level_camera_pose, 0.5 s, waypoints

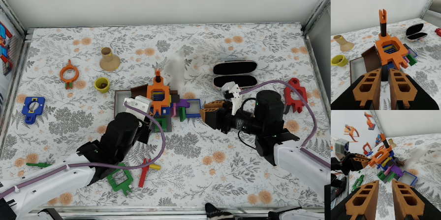R 112 701 320, -83 33 44, 55 44 71, 24. L -71 720 320, 32 51 80, 93 1 -38, 11. Camera 845, -1 91 42, 100 1 0
R528675330417533544555544571024 L482680330532551580593501462011

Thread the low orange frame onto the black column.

L482683330533550580592501462000
